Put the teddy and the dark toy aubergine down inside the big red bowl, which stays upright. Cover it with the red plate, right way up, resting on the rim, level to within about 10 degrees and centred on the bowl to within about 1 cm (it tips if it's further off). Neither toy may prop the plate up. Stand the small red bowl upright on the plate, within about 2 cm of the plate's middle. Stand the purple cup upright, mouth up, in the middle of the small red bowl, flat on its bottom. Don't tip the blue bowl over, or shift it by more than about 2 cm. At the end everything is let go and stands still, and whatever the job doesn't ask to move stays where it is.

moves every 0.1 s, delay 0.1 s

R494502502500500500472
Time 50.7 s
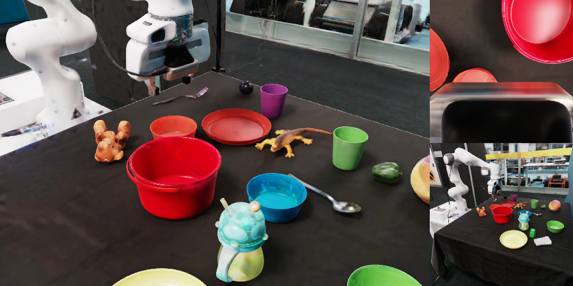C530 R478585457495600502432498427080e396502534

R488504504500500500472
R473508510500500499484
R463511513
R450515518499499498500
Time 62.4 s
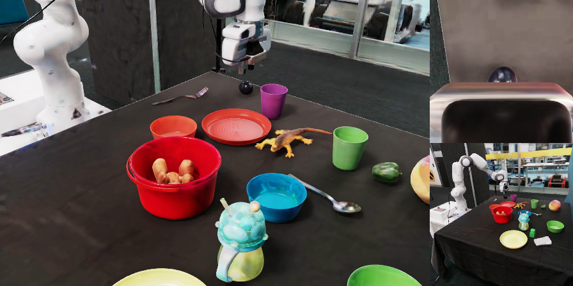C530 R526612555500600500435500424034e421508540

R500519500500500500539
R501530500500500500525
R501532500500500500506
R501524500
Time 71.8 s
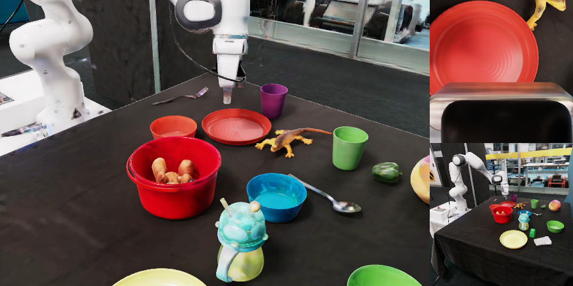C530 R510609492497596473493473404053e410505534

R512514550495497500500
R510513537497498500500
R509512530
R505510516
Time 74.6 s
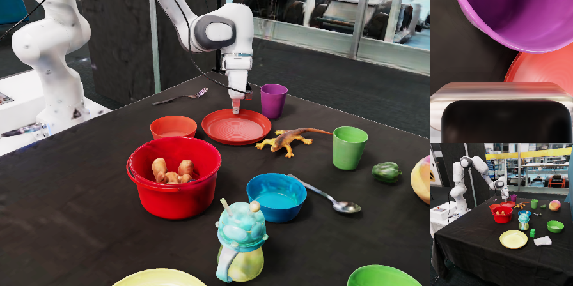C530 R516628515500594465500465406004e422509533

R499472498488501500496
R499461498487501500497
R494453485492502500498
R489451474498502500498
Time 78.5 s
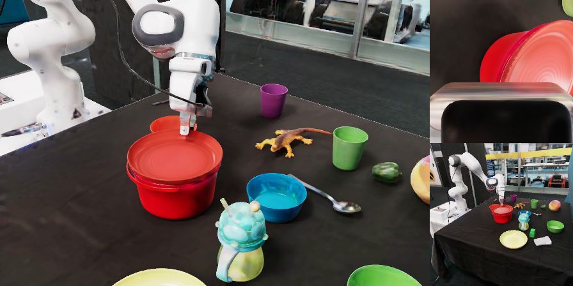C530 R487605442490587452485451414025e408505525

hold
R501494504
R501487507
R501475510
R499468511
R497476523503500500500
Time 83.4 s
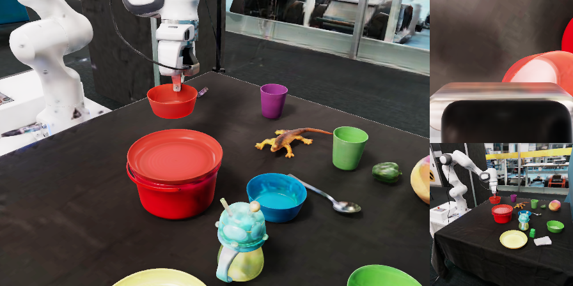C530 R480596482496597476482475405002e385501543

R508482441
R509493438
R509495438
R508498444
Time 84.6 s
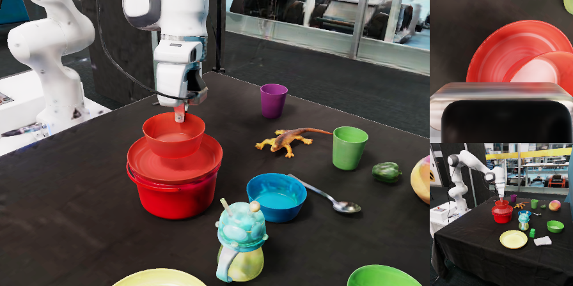C530 R485593434495597476482476405002e406505524

R500497500
R500498501
hold
hold
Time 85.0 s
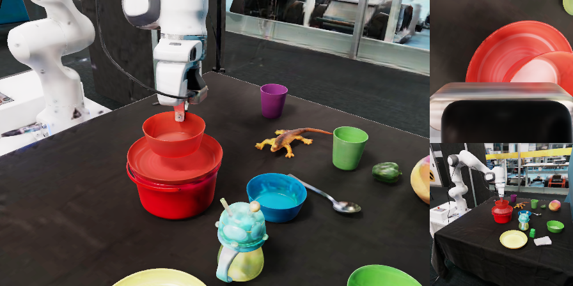C530 R485592434496597476482476405002e406505524

hold
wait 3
R500507501
R499513501
R500518500
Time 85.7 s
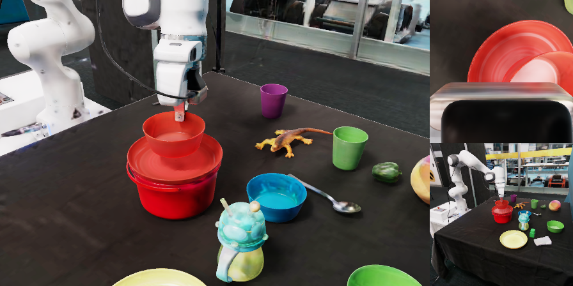C530 R485593435495597477483476404002e407505524

R501518498
R501513499
R501509499
R500504499
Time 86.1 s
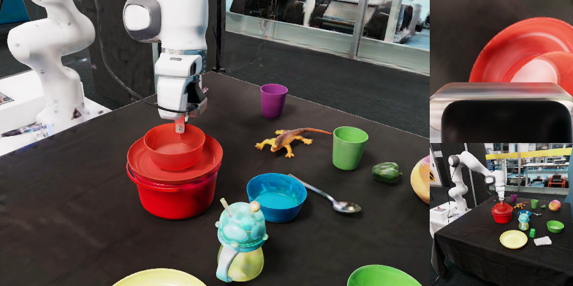C530 R485599435496597477483477404002e408506523

R500502498
hold
hold
hold
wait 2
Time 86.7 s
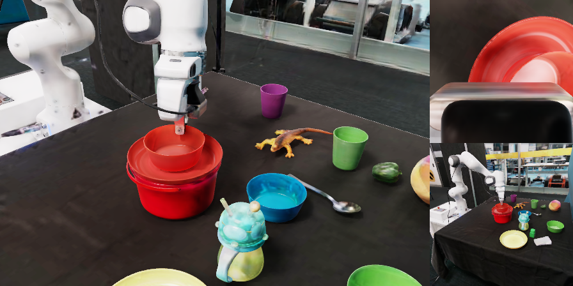C530 R485600435496597477483476404002e408506523

hold
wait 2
R500500500500500500533
R501500500500500500532
R501500500500500500523
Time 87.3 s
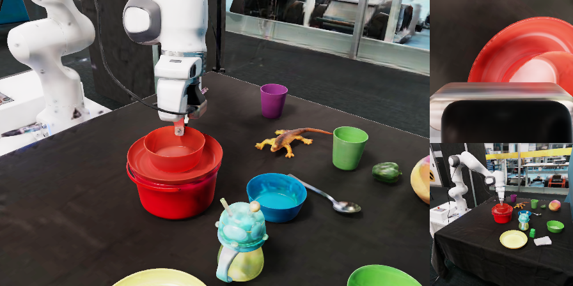C530 R485600434496597477483476404011e408506523

R500500500500500500505
hold
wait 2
R500493503
R501485504
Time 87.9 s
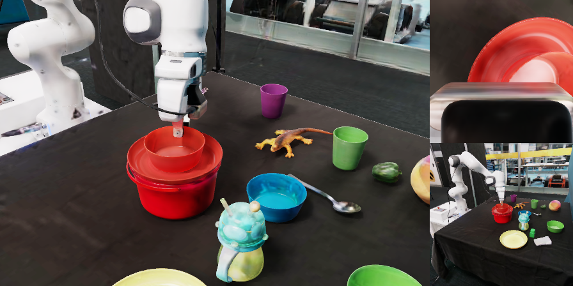C530 R485600434496597477483476404034e408506523

R501473507
R502466507
R511473520
R520482532
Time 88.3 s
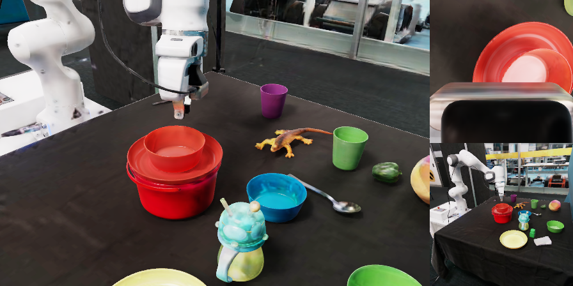C530 R486589437496597476482476405034e405504526

R530496548502500500500
R533500552
R534504554503500500500
R534507554503500500500
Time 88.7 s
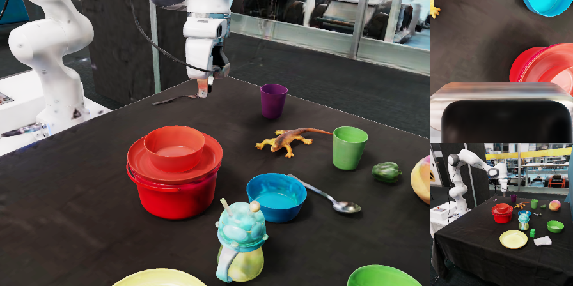C530 R499587456496597478483478404034e405504530

R534509552504501500500
R535510552503501500500
R536509553503500500500
R535509553503500499500
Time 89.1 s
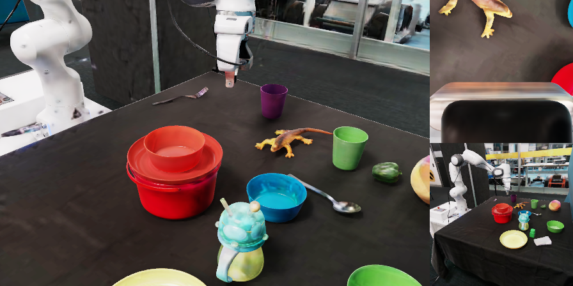C530 R513591479496598482483482403034e410505532

R535509553503500499500
R535510553503500500500
R535510553503501500500
R536510552503501500500
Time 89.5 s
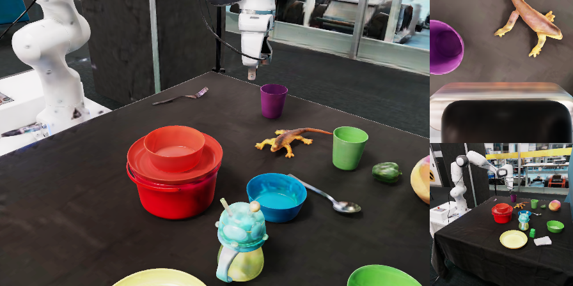C530 R526595498498599485483485403034e416507533

R532510547
R529511542
R523510532501500500500
R519510525
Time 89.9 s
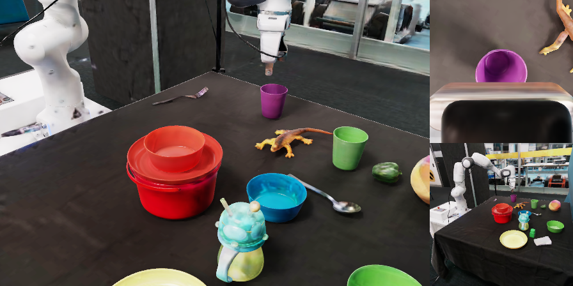C530 R539599519498599488482487402034e426511534

R511508514
R506508507
R502504502
hold
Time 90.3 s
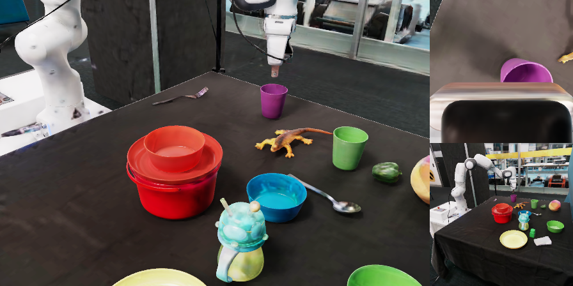C530 R544603526498599488482488402034e432514535

hold
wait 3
R500507499
R500515498
R500524497
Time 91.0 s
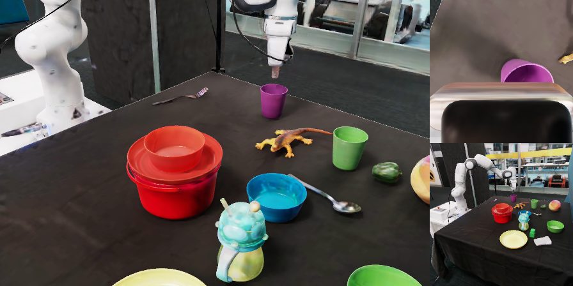C530 R544605526498599488482488402034e432515534

R500527497
R500519498
R500512498
R500504499
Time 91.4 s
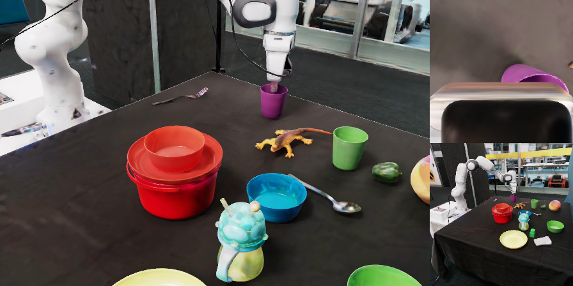C530 R544614525498599489482488402034e435517533

hold
hold
hold
hold
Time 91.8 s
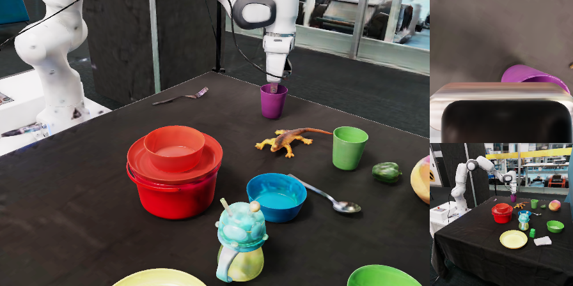C530 R544614525498599488482488402034e435517533

R500500500500500500466
R500500500500500500466
R500500500500500500480
hold
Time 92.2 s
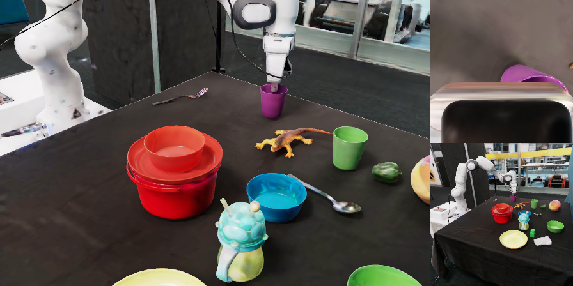C530 R544615525498599488482488402004e435517533

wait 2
R500493500
R500486500
R498473497
R495465494
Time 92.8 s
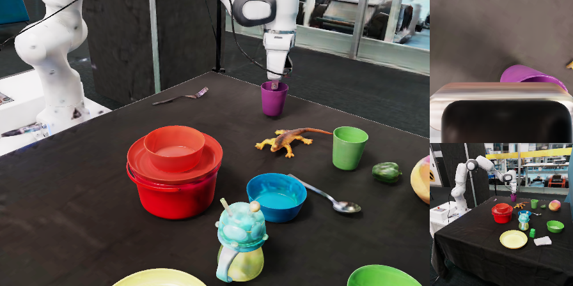C530 R544613525498599488482488402004e435517533

R484464477
R475467462
R467472449
R465474448
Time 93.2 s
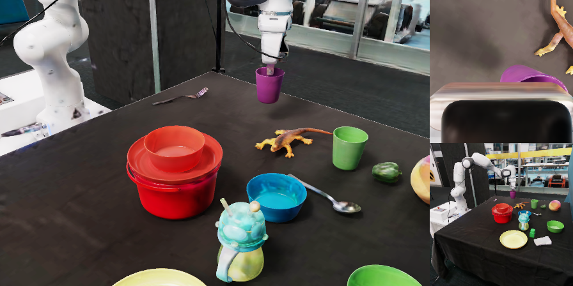C530 R537597513498599488482488402004e425511533

R464478448
R464480447
R465481446
R465481447
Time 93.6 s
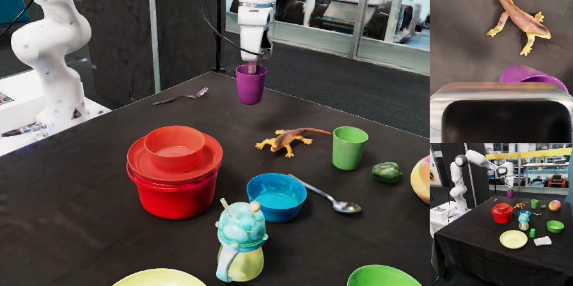C530 R523588491498599488482488402004e414506532

R464480446
R464481447
R465480446
R466481447
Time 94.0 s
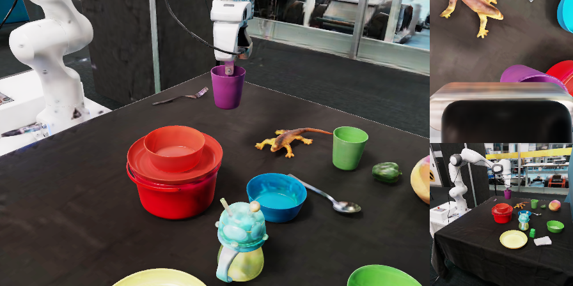C530 R508580468498599488482488402004e407504531

R466481446
R465483446
R467488449
R470493452
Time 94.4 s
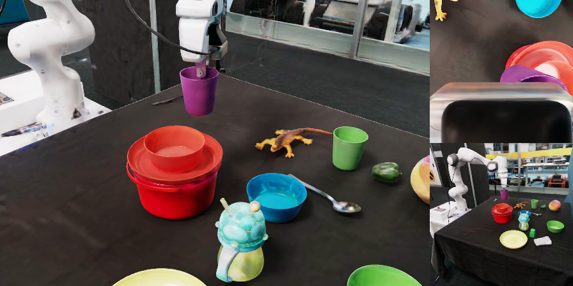C530 R495574448498599488482488402004e405504528

R479503463
R484509471
R492512485
R497512493
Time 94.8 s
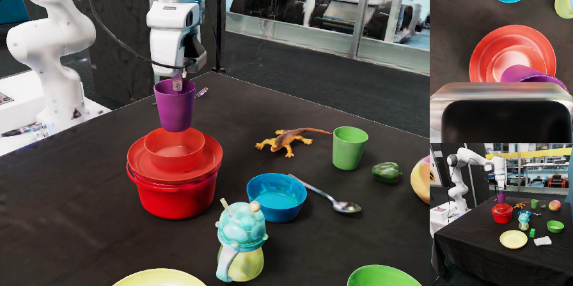C530 R485574431498599488482488402004e405505524

R500506500
hold
hold
hold
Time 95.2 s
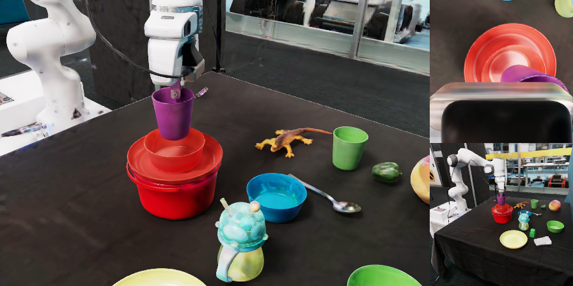C530 R484578430498599488482488402004e406505523

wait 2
R499505499
R498511498
R499522498502500500497
R501528498
R501524499
R501517499
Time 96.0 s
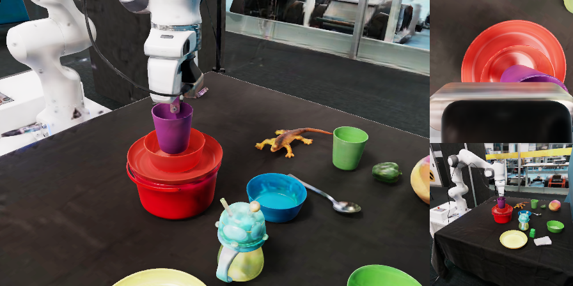C530 R484586429498600491482491402004e408506521

R500509500
R500508499
R500505499
R500503499
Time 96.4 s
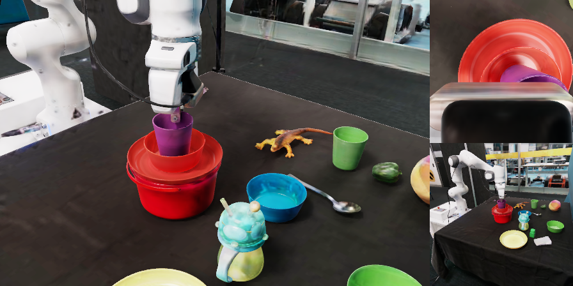C530 R484590429498600491482490402004e409507520

R501500500
hold
R501500500501500500529
R500501500501500500529
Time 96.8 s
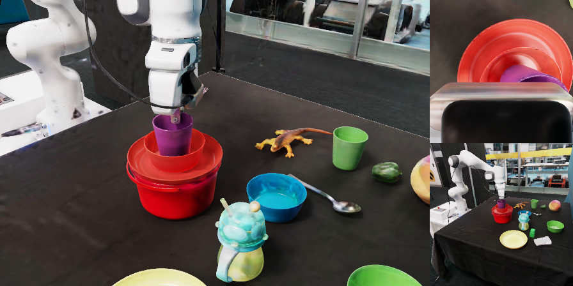C530 R484590429498600491482490402007e409507520

R500501499500500500521
hold
hold
hold
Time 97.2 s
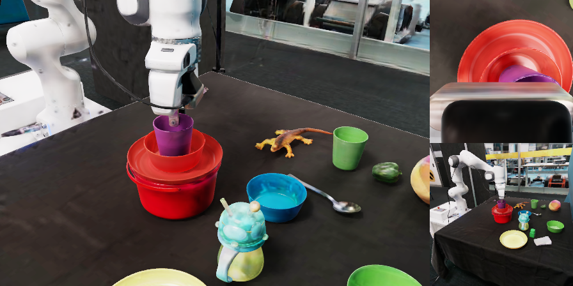C530 R484590429498600491482491402032e409507520

hold
R500493501
R500485502
R500469504
R500459505
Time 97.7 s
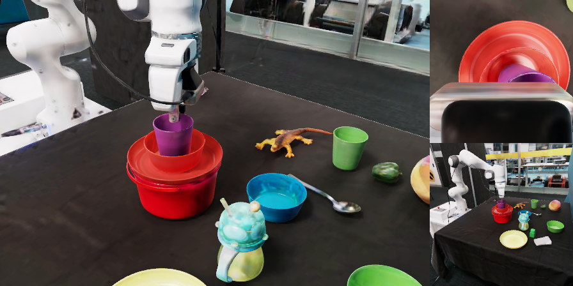C530 R484588429498600491482490402032e408507520

R501460504
R501467504
R500480502
R500485502
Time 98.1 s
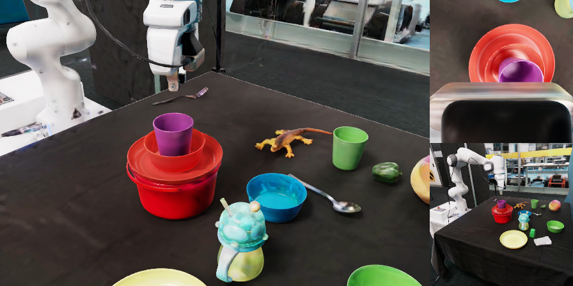C530 R484572430498600491482490402032e406505523

R499493501
R500497501
hold
hold
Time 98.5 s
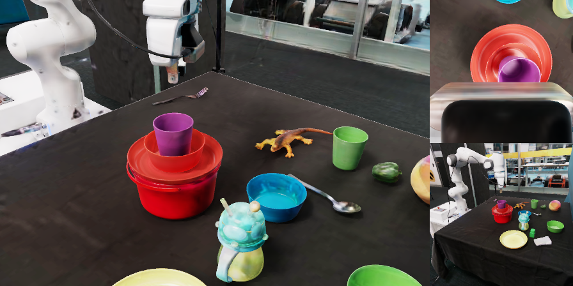C530 R484569431498600491482490402032e405505524

hold
hold
hold
hold
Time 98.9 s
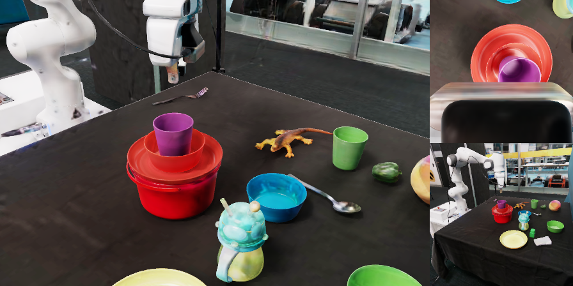C530 R484569431498600491482491402032e405505524

hold
hold
hold
hold
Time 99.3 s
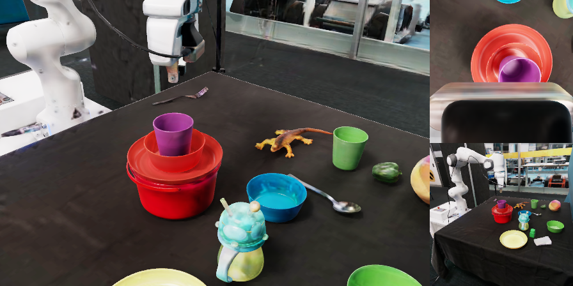C530 R484569431498600491482491402032e405505524

hold
hold
hold
hold
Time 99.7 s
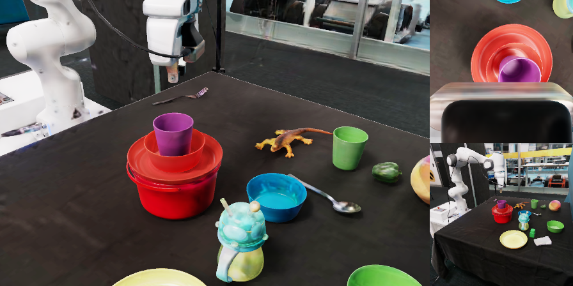C530 R484569431498600491482491402032e405505524

done
